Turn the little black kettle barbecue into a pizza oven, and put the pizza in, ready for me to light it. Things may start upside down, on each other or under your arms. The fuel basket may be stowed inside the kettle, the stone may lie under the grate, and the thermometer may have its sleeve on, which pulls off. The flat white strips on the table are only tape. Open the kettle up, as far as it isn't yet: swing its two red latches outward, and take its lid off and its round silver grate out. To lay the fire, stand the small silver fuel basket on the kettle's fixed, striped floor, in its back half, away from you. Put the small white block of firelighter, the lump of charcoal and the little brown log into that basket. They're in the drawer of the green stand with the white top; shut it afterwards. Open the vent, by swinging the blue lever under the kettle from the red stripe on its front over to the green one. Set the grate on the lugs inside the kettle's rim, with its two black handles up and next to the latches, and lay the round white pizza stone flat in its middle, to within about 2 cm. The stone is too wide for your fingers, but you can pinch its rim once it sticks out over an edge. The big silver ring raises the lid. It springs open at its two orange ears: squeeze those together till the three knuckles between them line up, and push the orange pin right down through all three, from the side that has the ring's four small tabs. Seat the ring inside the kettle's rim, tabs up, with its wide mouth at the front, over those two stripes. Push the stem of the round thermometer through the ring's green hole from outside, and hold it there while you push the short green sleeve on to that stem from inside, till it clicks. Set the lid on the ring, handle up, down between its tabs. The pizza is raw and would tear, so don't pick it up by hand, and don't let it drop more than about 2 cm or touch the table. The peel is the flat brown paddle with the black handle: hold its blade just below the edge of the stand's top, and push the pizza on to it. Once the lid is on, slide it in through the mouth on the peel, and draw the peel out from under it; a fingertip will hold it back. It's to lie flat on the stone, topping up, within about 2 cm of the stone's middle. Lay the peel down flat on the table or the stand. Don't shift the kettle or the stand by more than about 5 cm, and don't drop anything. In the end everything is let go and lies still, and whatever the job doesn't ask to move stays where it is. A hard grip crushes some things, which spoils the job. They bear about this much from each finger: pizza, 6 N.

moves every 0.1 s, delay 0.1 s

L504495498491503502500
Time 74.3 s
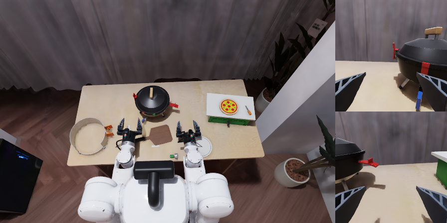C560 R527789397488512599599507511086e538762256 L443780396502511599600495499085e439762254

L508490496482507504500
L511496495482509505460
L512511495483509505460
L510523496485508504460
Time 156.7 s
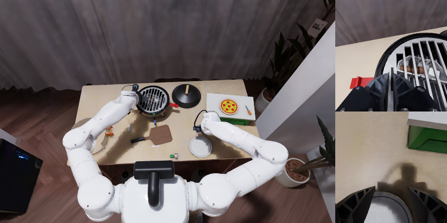C560 R553794381500596527600499502055e601701311 L454775434511577563598500482004e402712330

R493503494495498500500e497506504 L500502499
R494503495496499500500e497506503 L500502499
R493505492495499501500 L500502500
R493505492495499500500 L499502500
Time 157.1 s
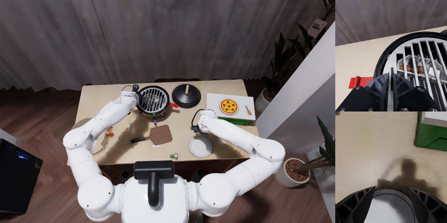C560 R549794380499597522600500504055e600702313 L454775434511577562598500482004e402713330

R495504493496499500500 L499502500
R496503494497499500500 L500502499
R500503496 L499502499
R501503496 L499502499
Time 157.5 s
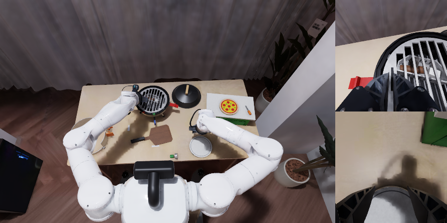C560 R548794379499598520600500505055e599702315 L454775434511577563598500483004e402713330

R501503496
R501503496
R501503496
R501503496
R501503495
R501503495
R501503496
R501503496
R501503496
R501503496
R501503496
R501503496
R500502497
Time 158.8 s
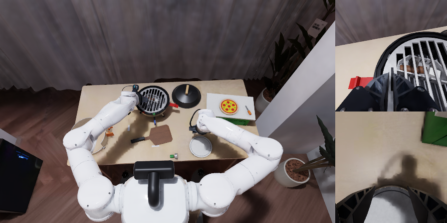C560 R548794379499598519600500505055e598703315 L454775434511577563598500482004e402713330

hold
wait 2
R500515502 L500501500500500499516
R500530506 L500501500500500499516
R501528504 L500499501500500500512
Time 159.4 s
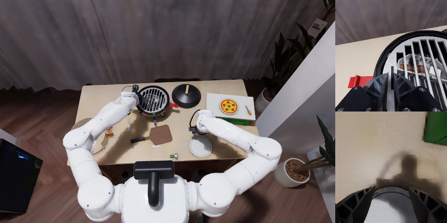C560 R548801380499598519600500505055e597704316 L453776433511577562599500483018e401712329

R501516497 L502484494
R501508494 L501470487
R500507491 L499460488
R500505494 L500467495503500499500
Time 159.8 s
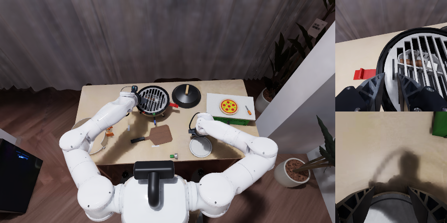C560 R548805378499598519600500505055e597706316 L452769428511578561598500482018e398711327

R500502488 L502482500
R501501482 L503490503
R501501478 L502492504
R500501481 L502492504
